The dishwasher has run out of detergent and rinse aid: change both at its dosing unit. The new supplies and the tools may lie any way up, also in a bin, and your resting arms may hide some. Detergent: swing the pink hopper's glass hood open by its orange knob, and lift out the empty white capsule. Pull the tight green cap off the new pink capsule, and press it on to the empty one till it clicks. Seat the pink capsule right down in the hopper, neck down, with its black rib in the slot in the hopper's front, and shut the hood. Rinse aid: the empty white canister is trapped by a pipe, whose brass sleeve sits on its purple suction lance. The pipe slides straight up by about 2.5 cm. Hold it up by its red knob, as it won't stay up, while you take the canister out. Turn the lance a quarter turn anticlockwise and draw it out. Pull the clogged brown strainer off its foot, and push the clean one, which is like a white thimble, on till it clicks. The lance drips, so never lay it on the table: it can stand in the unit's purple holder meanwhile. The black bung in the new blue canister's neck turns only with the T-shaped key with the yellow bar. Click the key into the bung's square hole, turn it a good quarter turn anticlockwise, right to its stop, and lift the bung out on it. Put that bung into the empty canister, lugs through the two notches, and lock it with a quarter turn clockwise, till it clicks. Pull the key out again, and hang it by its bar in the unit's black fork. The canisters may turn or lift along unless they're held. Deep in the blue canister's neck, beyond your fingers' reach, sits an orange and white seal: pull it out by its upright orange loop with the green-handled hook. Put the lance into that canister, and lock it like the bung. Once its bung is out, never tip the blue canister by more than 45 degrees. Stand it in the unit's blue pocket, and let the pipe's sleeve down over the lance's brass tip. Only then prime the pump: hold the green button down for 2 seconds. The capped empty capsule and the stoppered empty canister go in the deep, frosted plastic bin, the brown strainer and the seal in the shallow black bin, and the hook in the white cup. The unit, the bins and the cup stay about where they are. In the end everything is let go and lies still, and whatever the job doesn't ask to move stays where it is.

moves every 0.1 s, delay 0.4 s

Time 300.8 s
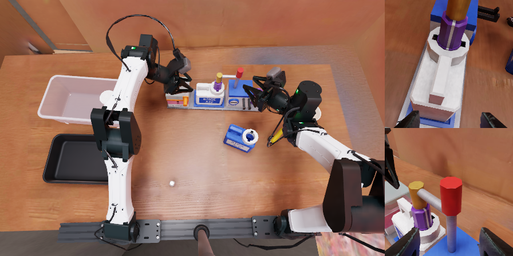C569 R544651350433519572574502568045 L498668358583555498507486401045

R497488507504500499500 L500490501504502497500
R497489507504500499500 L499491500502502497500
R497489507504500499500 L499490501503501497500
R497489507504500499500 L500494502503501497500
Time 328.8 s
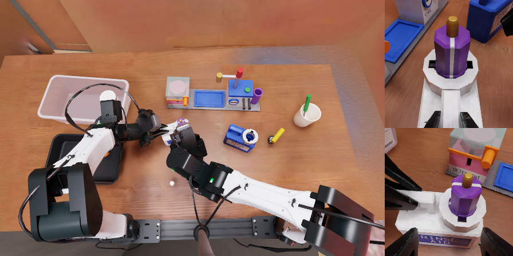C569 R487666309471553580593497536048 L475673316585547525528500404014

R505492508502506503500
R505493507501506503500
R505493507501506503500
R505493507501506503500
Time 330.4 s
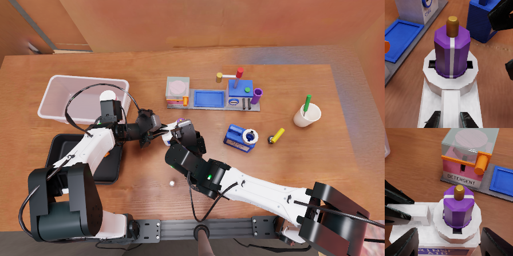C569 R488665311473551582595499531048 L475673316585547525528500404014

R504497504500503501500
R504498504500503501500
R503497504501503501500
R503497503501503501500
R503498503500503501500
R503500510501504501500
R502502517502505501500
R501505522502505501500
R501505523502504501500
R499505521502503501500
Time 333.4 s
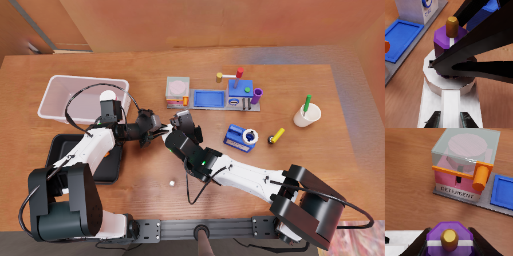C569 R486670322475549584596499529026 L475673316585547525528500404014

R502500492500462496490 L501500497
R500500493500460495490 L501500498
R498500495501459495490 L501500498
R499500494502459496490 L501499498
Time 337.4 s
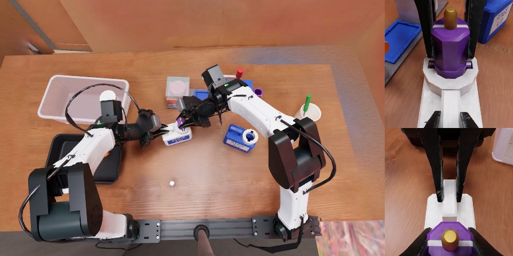C569 R485668319419552474471502596026 L475673316585547525528499404014

R500498502
R500499502
R500499502
R500499502
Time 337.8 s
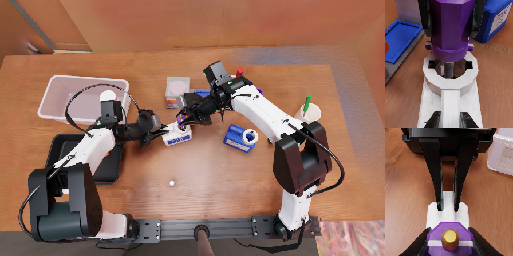C569 R485663319418552477472498596026 L475673316585547525528500404014

R500499502
R500499502
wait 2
R500496501
R500493500500499502490
R500491499
R499489498500498503490
R499489498500498503490
R499490497500498503490
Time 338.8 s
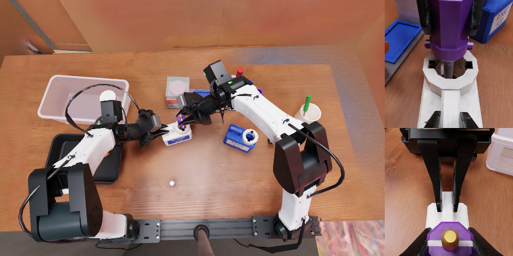C569 R485662319417551477472499596026 L475673316585547525528500404014

R498490497500498503490
R498489496500498502490
R498488495500498502490
R498487495500498502490
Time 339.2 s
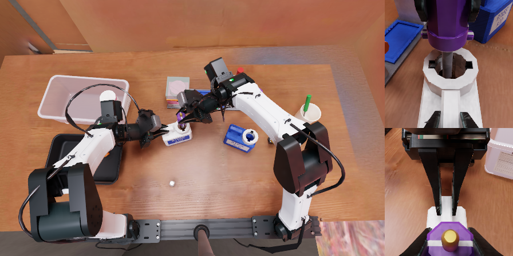C569 R485660320417550476472500596026 L475673316585547525528500404014

R498489495
R498490495
R498490495
R498489495
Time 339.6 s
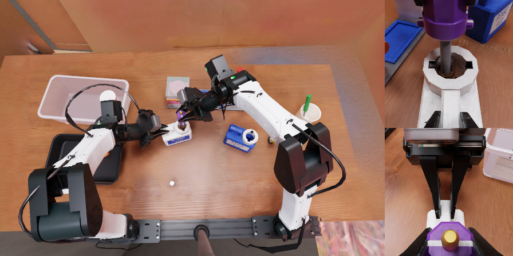C569 R485657320416550476472499596026 L475673316585547525528500404014

R498489495
R499490495
R499490495
R498490495
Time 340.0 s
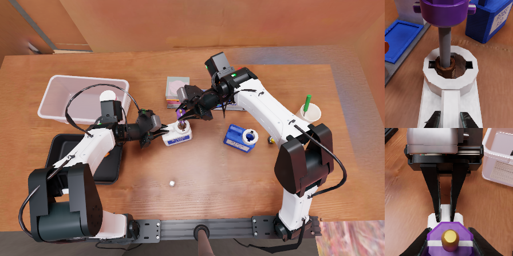C569 R485654320416549476472499596026 L475673316585547525528500404014

R498489495
R499490495
R499491495
R498492495
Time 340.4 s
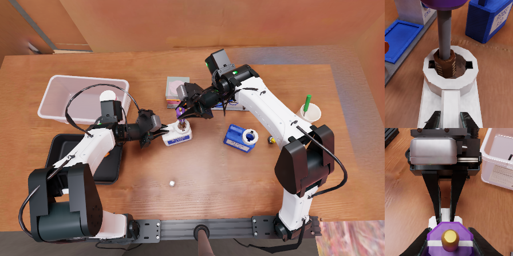C569 R485651320416549476472499596026 L475673316585547525528500404014

R498493496498498500490
R498494494497498499490
R497496494497498499490
R496500494496498499490
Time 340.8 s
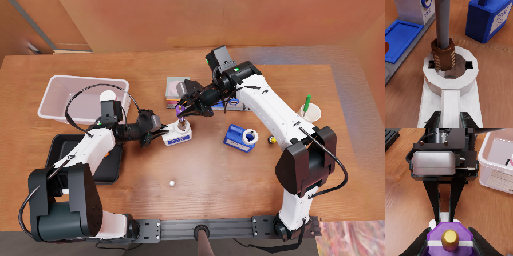C569 R485648320416549477472498596026 L475673316585547525528500404014

R496501494496498499490
R496503494496498499490
R497508494495498499490
R496511494495498499490
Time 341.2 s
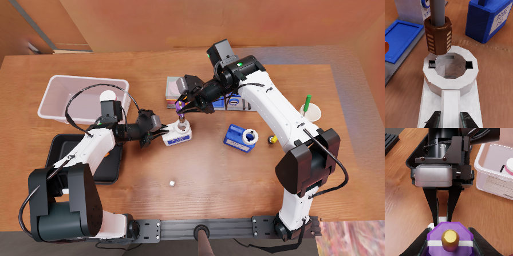C569 R485642321416549478473497596026 L475673316585547525528500404014

R497509493495498498490
R498507492496499498490
R498507493496499498490
R498508493496499498490
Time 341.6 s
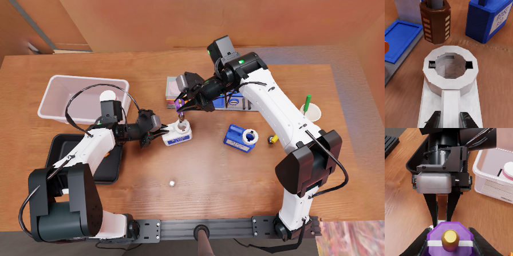C569 R485640321416549478473496596026 L475673316585547525528500404014

R497508493496498498490
R497508493496498498490
R497507493497498499490
R497509493496498499490
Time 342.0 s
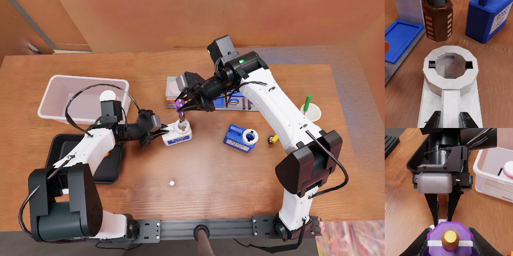C569 R486639321416549478473496596026 L475673316585547525528500404014

R497510493496498499490
R497510493496498499490
R497510493496498499490
R497510493496498499490
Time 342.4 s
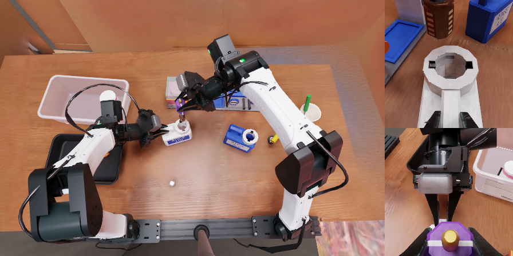C569 R486639321416550478473496596026 L475673316585547525528500404014

R497510493496498499490
R497509493496498499490
R497509493496499499490
R498509495496499499490
R498508495496499499490
R497507496497499499490
R498507496497499499490
R498507497497499499490
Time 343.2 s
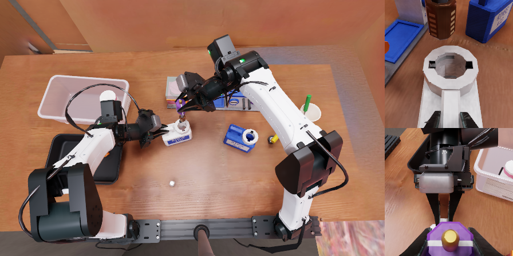C569 R486639320416550478473497596026 L475673316585547525528500404014

R498507497497499499490
R497507497
R497506497
R497506497
R497506498
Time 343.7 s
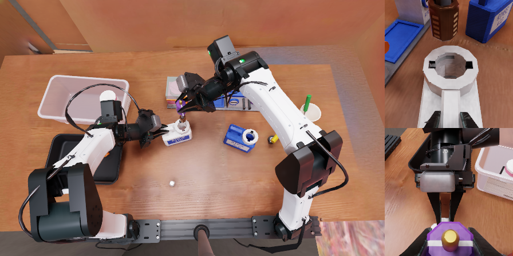C569 R486640320416550477473498596026 L475673316585547525528500404014

R498506498
R498506498
R497506498
R497506498
R497495498497500500490 L500500500500500500530
R497484498497501500490 L500500500500500500530
R497482502490510498490 L500500500500500500522
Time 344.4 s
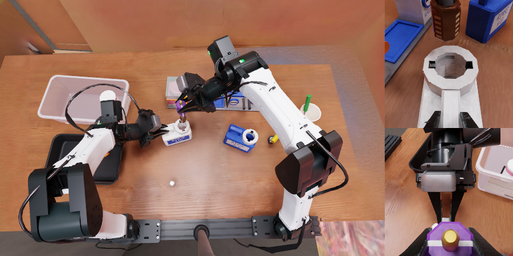C569 R486640320417550477472498596026 L475673316585547525528500404014

R497488505483520496490
R499494505475529493490
R502497501468534491490
R503499502465536490490 L488481498504500498500
R502503503463538490490 L475463496508500498500
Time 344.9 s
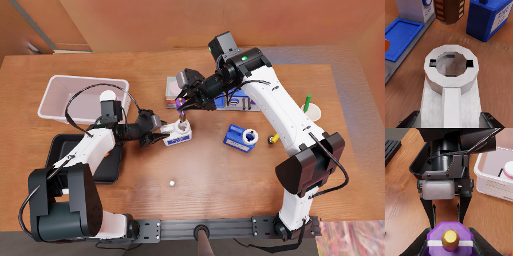C569 R486636321416550480477500597026 L475673316584548525528500404043

R501506505463539490490 L471454493507496498500
R502507506464540490490 L476451491505493498500
R503505507466540490490 L488454482492487496500
R503504508467540490490 L495455476480482494500
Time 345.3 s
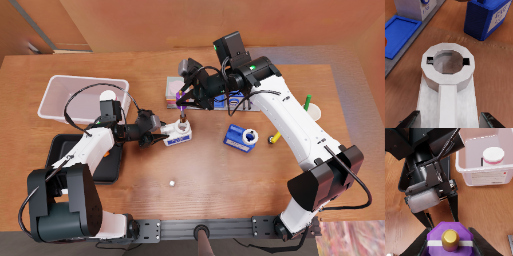C569 R486632323414551495508523597026 L473672315584549524529496404043

R504502509468541490490 L501451476473476492500
R503497512471541491490 L503449480470472492500
R500498512481530494490 L515460489471472492500
R499505511488519496490 L526473497472473492500
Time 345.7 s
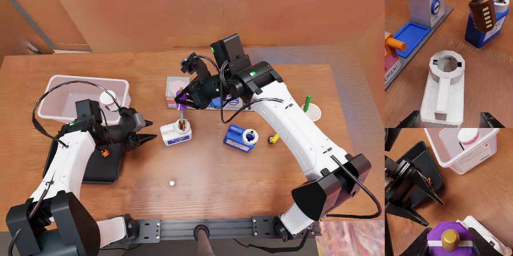C569 R487633324420560507544550574026 L466658310582549530538493408043

R499512509492511497490 L529496504476479493500
R497513507495506497490 L524512509480484494500
R496512506497504498490 L512520505483488496500
R496512506498503498490 L504521499485491497500
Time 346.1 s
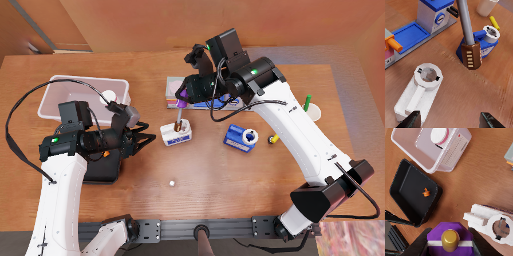C569 R488630325428568516567561542026 L469641304577552537556472422043

R496512505498502498490 L500516499490494498500
R496512505498502497490 L500513499493497499500
R496512505498502498490 L501512498494498499500
R495511505498502498490 L501512498495499499500
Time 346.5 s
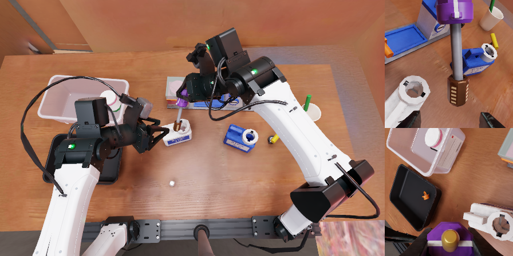C569 R489630326430569518570562536026 L477640306575553540564461434043

R495512505498502498490 L501512498495499499500
R495511505498501498490 L501512498496499500500
R496512505498501498490 L501512498496499500500
R495511505499501498490 L501512497495499500500
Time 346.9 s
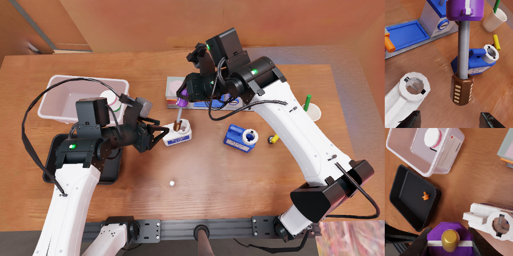C569 R489630326430569518570562536026 L477640307574554541565458437043

R495512505498501498490 L501512497495499499500
R495511505498501498490 L501511497496499499500
R495512505498501498490 L502511497496499499500
R495511505499501498490 L502511497496499499500
R495511505499501498490 L501511497496500499500
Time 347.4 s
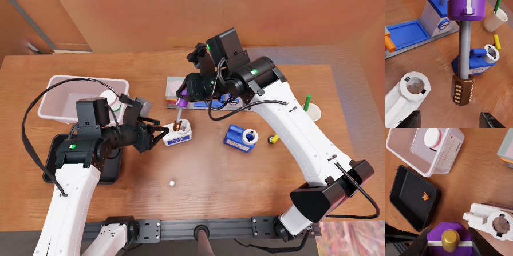C569 R489630326430569518570562535026 L476640307573554541566458437043

R495511505498501498490 L501511497496500500500
R496511505498501498490 L501511497496500500500
R495511505 L501511497496500500500
R495511505 L501511497496500500500
R495511505 L501511497496500500500
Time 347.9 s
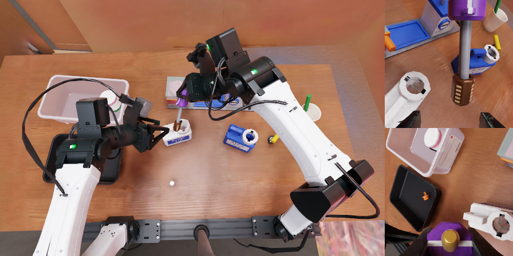C569 R489630326430569518570562535026 L476640307574554541566458438043

R495511505499501498490 L501511497496500500500
R495511505499501498490 L501508498497499500500
R496510504 L501504499
R496507503
R496507503
R496507503
R497507503 L507500502501499499500
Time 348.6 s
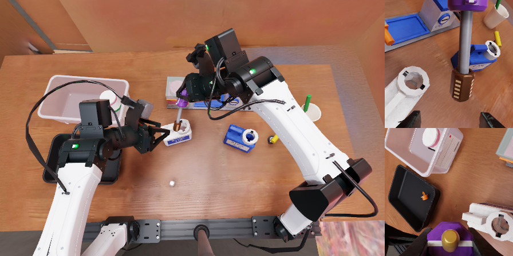C569 R489631326430569517570562535026 L477643306573556539566456439043

R497507503 L515500503502499498500
R497506503 L519502502502499498500
R497506503 L518502502501497499500
R497506503 L515506505499497499500
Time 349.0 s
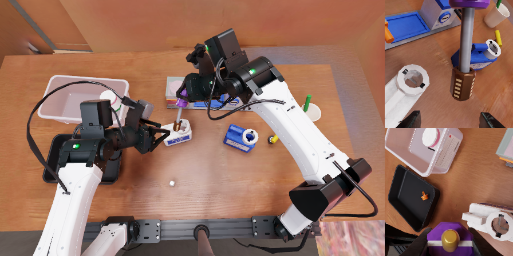C569 R489631326430570518571562535026 L477643306573556539566456439043

R497506503 L512509507497497500500
R497506503 L509510508497497500500
R498505503 L508511507497497500500
R499505502 L504507505498497500500
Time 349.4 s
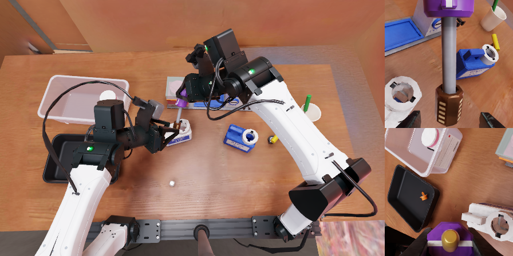C569 R489632326431570518571562535026 L484645307575553540564457437043

R499502501 L501504503
L499501502500499501500
L499499500
hold
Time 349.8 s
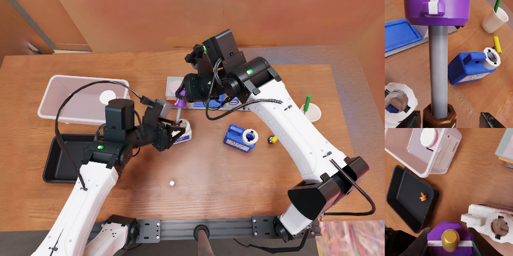C569 R488633327431570518571561534026 L488647309574554540565456438043

L499498500
L500498500
L500498501
L500498501
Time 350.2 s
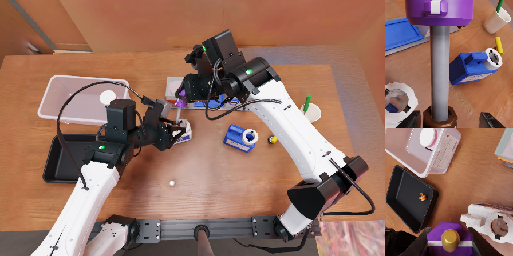C569 R488633327431570518571561534026 L488648309574554540566456439043

L499498501
L499498501
L499498501
L499498501
L499498501
L499498501
L499497501
L500497501
L500497501
L500497502
L500497501
L500497501
L500497501
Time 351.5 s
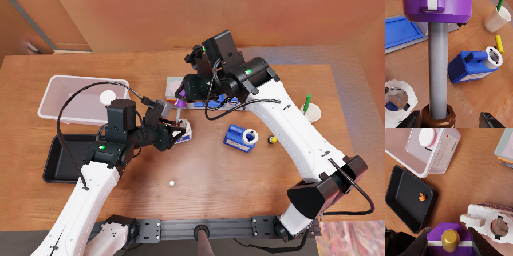C569 R488633327431570518571561534026 L488648309573555540566456440043

L500497501
L500496501
L500497501
L500497501
L500496501
L500497501
L500497501
L497499504
L493502506501500499500
L495502505
L497501504
L501500500500502499500
L503500499
L502499499500501499460
L502499499500501499460
L501499499500501499479
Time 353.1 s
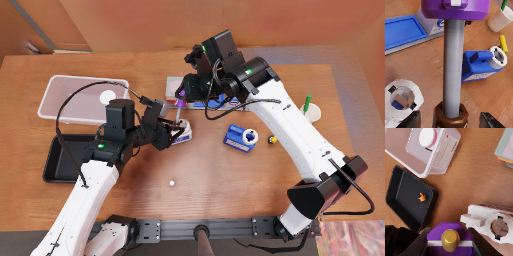C569 R488633327431570518571561534026 L486649310572556541567456440043

L501499499500501499479
L501499500500501499479
hold
hold
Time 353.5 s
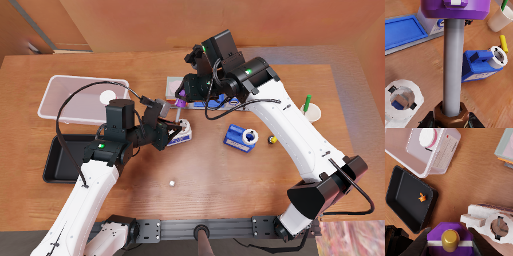C569 R488633327431570518571561534026 L486649310572556541567456440021

hold
hold
hold
hold
L502499499
L502499499
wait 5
R501494506503501501490 L500506494496500500490
R502487512506502502490 L498513488493500501490
R503480517509503503490 L497520483490500502490
R503474521511504504490 L496524480488500503490
R504471523512504505490 L498527478488501503490
R509478521510505503490 L497525480489500503490
R509488516506504501490 L497519486493500503490
R508494510503503500490 L498512491496500502490
R506498506 L498508495
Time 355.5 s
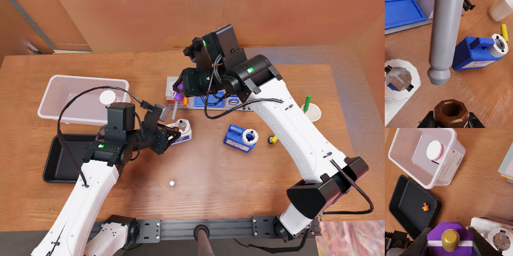C569 R487627331429566524569561539026 L486654306572560535568451445021

R506500505 L498508495
R506501505 L498508495498499502490
R506501505 L498508496498499502490
R506501505 L498507496498499502490
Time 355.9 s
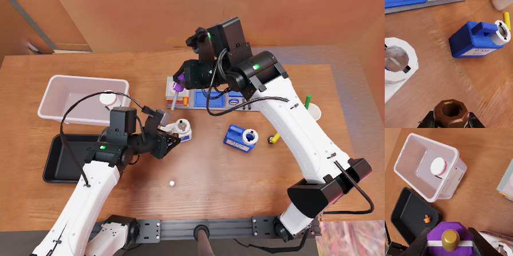C569 R487623334428562530569560541026 L485657303572563531568449447021

R506501505 L498507496498499502490
R506501505 L498507496498499502490
R506501505 L498507496498499502490
R506501505 L498507496498499502490
R505500504 L498506497
R503501502 L498504498
L498502500
L498502500
L498502500
